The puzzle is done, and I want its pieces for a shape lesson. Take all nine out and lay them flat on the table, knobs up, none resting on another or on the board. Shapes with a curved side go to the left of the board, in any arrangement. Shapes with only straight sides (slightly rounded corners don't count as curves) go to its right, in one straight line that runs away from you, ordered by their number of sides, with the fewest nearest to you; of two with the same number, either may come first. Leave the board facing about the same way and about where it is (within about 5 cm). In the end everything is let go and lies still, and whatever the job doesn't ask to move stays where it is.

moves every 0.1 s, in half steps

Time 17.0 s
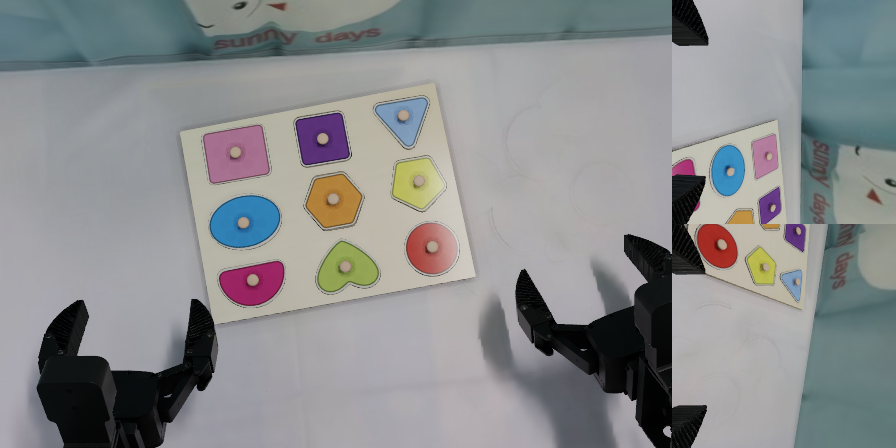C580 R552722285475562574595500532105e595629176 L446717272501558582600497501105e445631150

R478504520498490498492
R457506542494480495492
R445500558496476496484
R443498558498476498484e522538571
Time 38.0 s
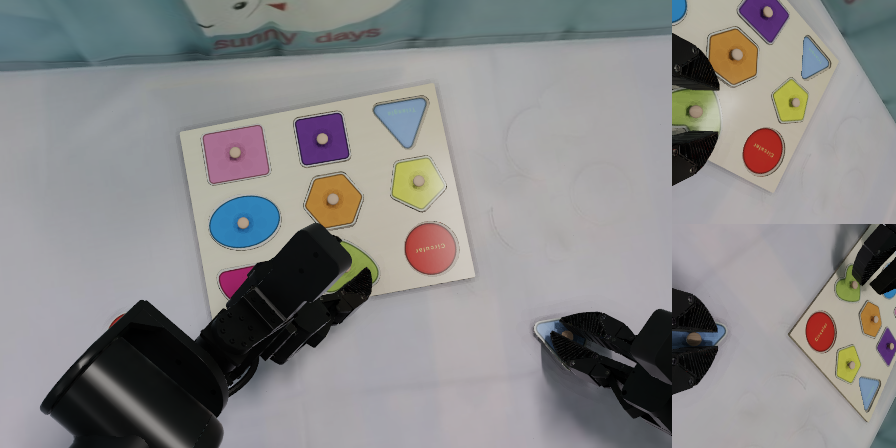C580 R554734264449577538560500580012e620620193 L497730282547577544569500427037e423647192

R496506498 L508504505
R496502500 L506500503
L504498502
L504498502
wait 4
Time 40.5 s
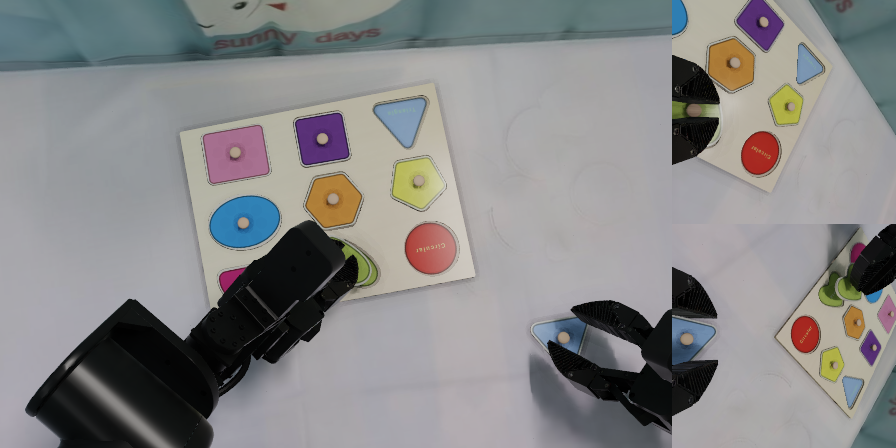C580 R553727264448576539559499580037e622616192 L495727282547576544568501427012e421646191

L496502496
L496502496
L498502498
L498500498
hold
R478500518500498500500 L478500498498496500490
R454500537500496500500 L458502497498494500490
R438494549502494502500 L450502498500494500490
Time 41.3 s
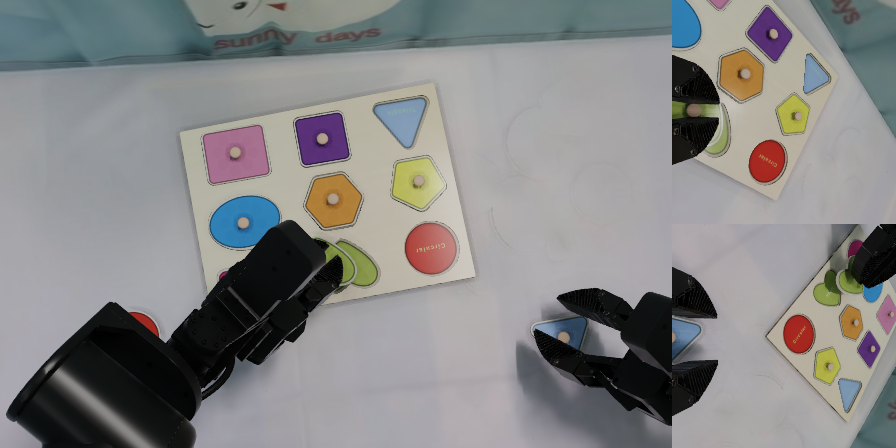C580 R550727267449577538559499581037e621619194 L491727282546577545570500429012e419645190

R438494551502494502500 L452502499500494500490
R438496551502494502500 L450502496498494500490
R438496549502494502500 L450500496498494500490
R438496549500494500500 L450500498500492500490
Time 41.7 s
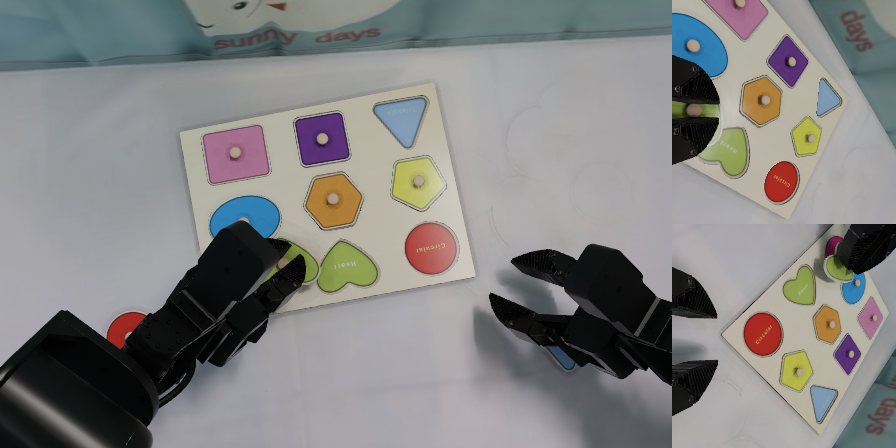C580 R537727277447577535555500584037e616629201 L480726282544577547573500432012e415641187

R438496549500494500500 L450502498500492500490
R436494551502492502500 L448502496500494500490
R438498549502492502500 L446502496498494500490
R440498550502494502500 L446504496498492502490
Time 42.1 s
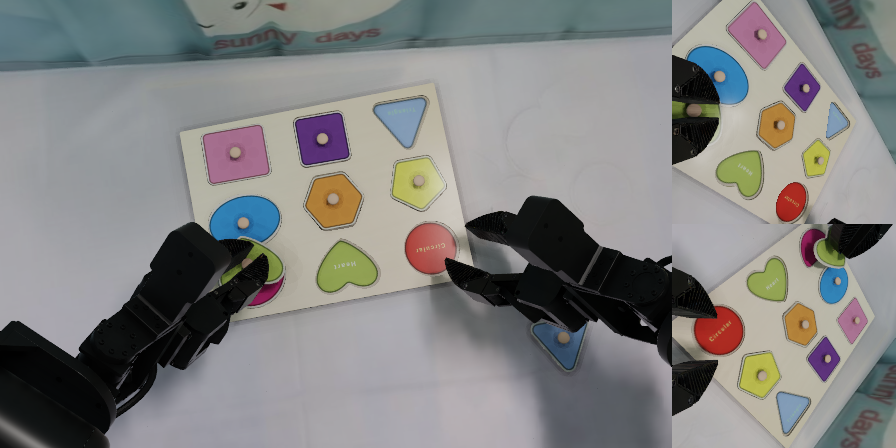C580 R527727286445577532551500586037e610637209 L472726282542576549576499435012e412639184

R440496548502494502500 L448502498500492502490
R440498548 L448502496500494500490
R440498550502494500500 L444502498498494500490
R438496547500492500500 L444504498498492500490
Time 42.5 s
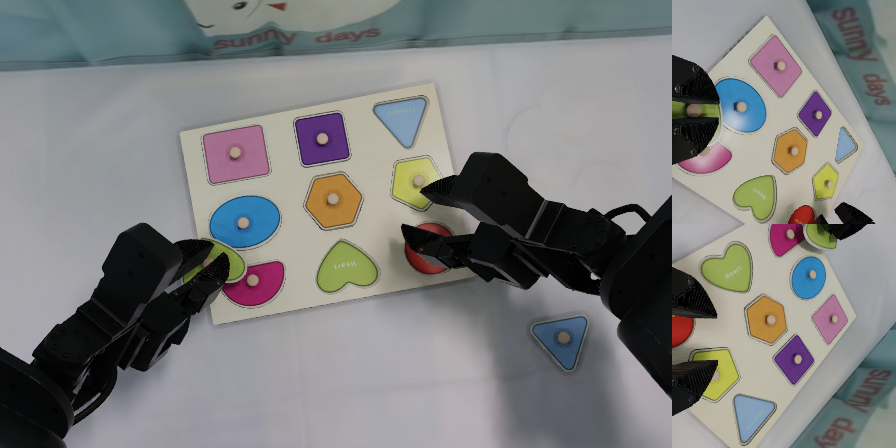C580 R514727296444577530547500588037e601644219 L460726283539576551580500439012e408635182

R440496550500494500500 L444502498500492500490
R438496549502494500500 L444504494500492502490
R441498546502494500500 L444504496498492502490
R440498548502494500500 L444508498498492500490
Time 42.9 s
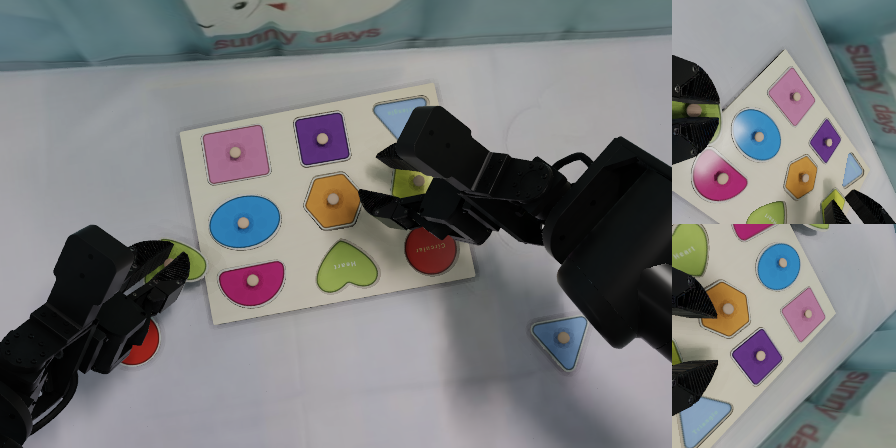C580 R504727304443577528544500590037e593648228 L451727282537577553582500443012e406633180

R443500546500494500500 L444510500500494500490
R449500541500494502500 L450514496500494502490
R467500528 L466510496
R473502523502496500500 L474512495498496500490
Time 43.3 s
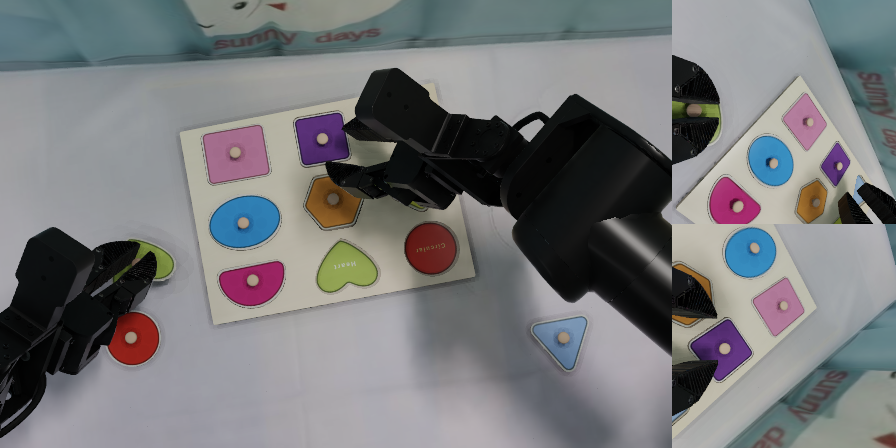C580 R494727312441577526541500591037e585649238 L441729283534577555585500447012e405631179

R472506521 L476514497
R472504519 L478516498500496500490
R478504514500496500500 L484512500e508506497
R483502510 L488508501
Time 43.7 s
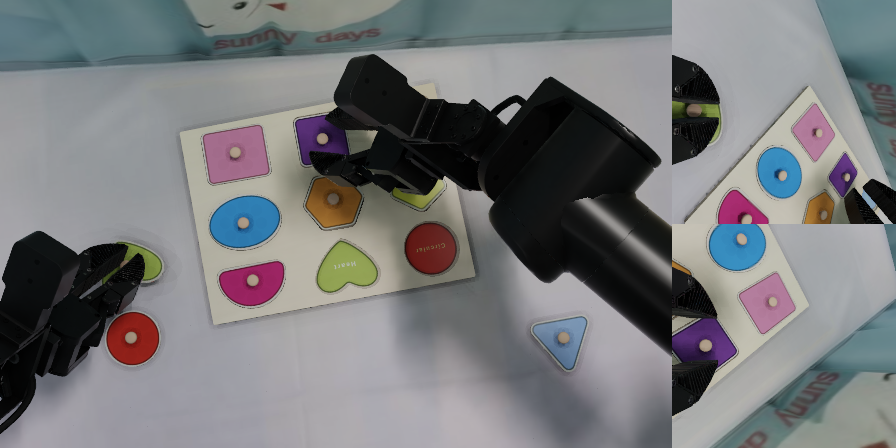C580 R490728315441577525540500592037e581650241 L438731282533576555586500448012e406632179

R489504511 L490508499
R487506507 L492510499500498500490
R487506505 L494510499
R487506505e498494520 L496510500
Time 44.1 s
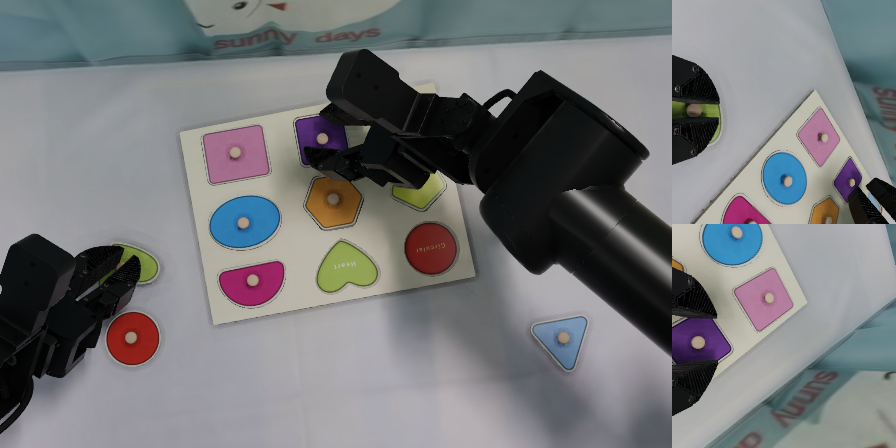C580 R488730317441576525539500592037e579649243 L437733282533576556586500449012e406633179

R489506507e498494522 L496512500
R495506508 L498508500
R496502504
R494498499
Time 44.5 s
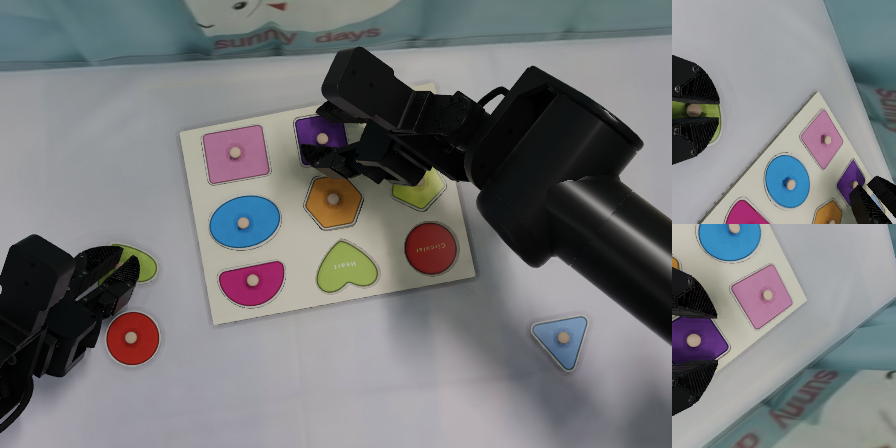C580 R488731318441577525539500592037e578649245 L436735282533576556586500449012e407633180

R496498500
R496498500
R496498500
R496498500
R496498500
R496498500
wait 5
R500512502500500500492 L500500500498500500527
R500524504500500500492 L500500500498500500527
R504522502500500498484 L500498502500500500522
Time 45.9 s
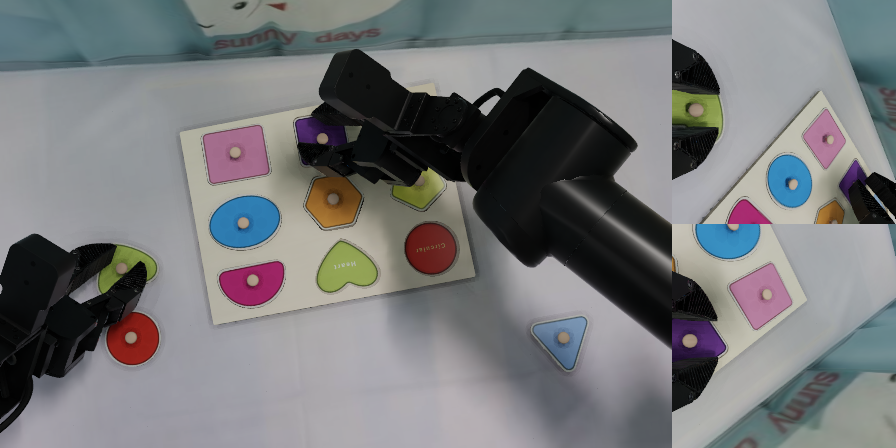C580 R487733318440576525539500592032e577649246 L436735282533577555586500449029e407633180

R504512500500500498484 L500498502502500500508
R502504500500500500484 L500496502
R502504500500500500486 L500494500
R502502500498502500489e509494511 L500490500
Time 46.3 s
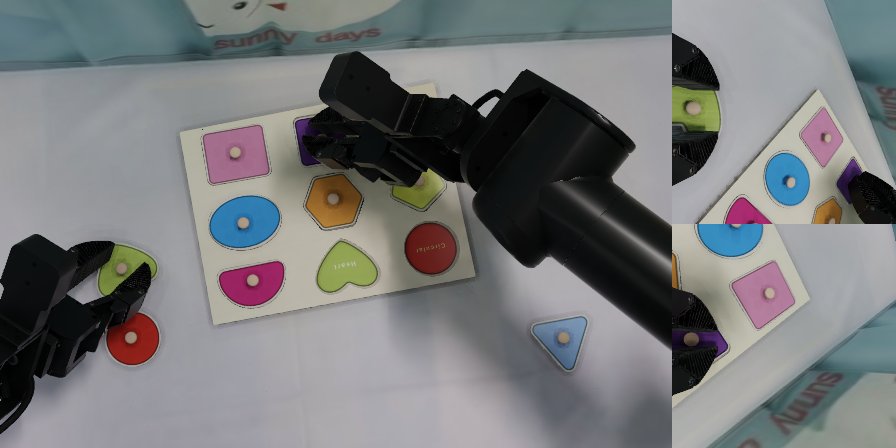C580 R487734318440576525539500592012e577649246 L437734282533577555586500449037e407633180

R502502500498502500491e509494513 L496488502
R506494501500498498492 L496484502
R506486499500500498495 L496480502
R516468504500500500495 L496468502
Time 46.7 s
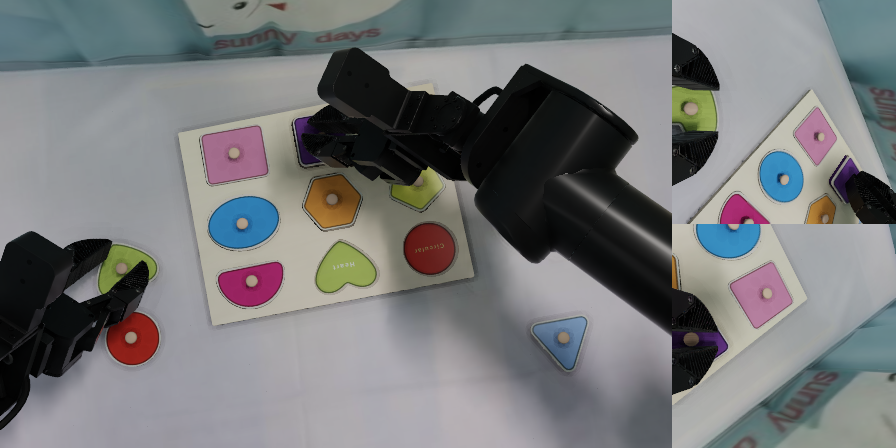C580 R487731318440576525539500592012e579648248 L436731282533577555586500449037e405632179

R528456505 L496460500
R525474507 L498474502
R510494501 L498492500
R503504494
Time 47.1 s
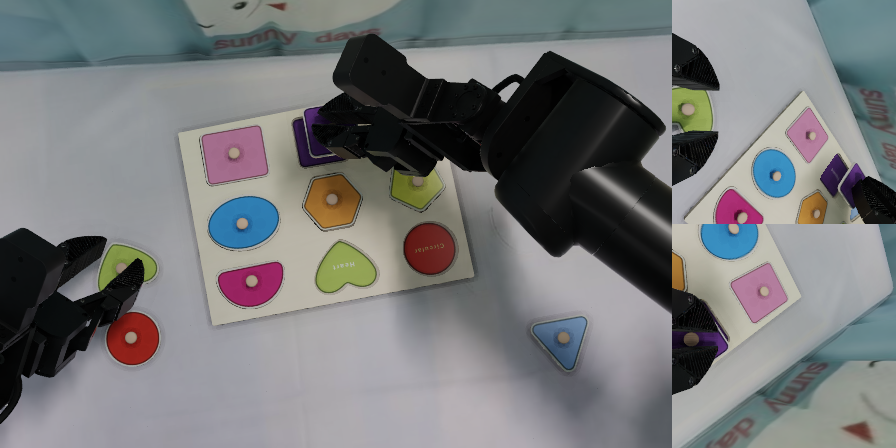C580 R490726319440576525539500592012e583647247 L436727282533577555586500449037e404629178

R504502496
R504502498 L498498502
R504504498 L498498502
R504504498
R504504498
R504504498
R504504498
R504504498
R504504498
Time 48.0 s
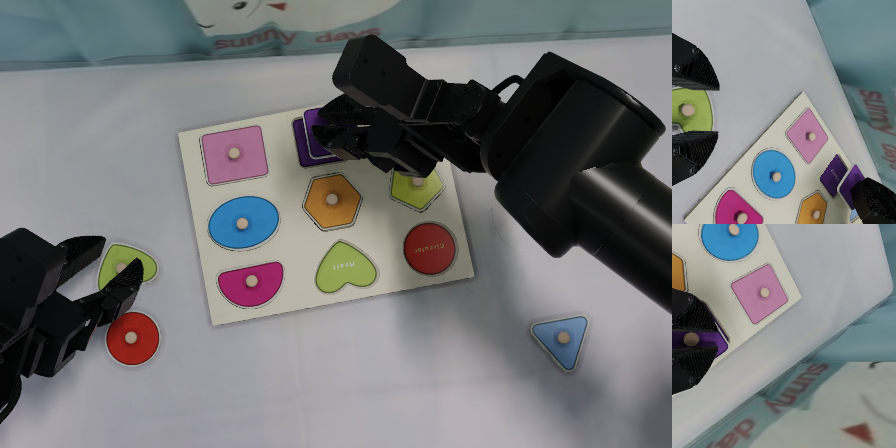C580 R490726319440576525539500592012e584647247 L436727282533577555586500449037e404629178

R504502500
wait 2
R528500485 L512500499
R552500468 L524500499
R563504459 L533500496500502498500
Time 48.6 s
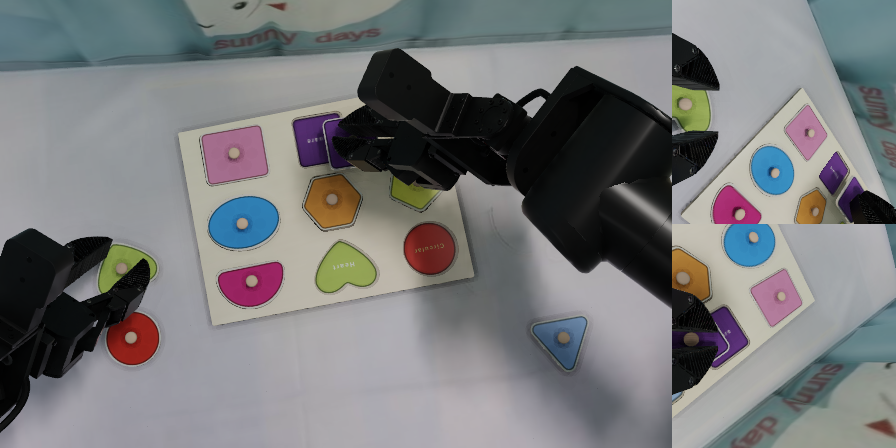C580 R495727316441577525539500592012e588647244 L438727282532577555586500449037e404630177

R559500458500502500490 L534500498500504498500
R559500460 L532500498
R557500460 L534498500500504500500
R559500460 L534498500
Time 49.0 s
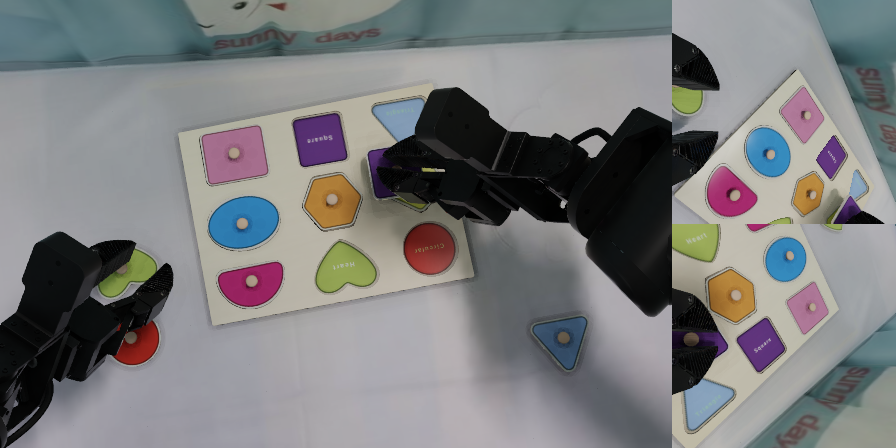C580 R509727307441577525540500592012e600643236 L445727281534577554585500447037e406631177

R561500458 L536498500
R561500460 L536500498500504500500
R559500460 L536500498
R561500460500502500490 L536498500
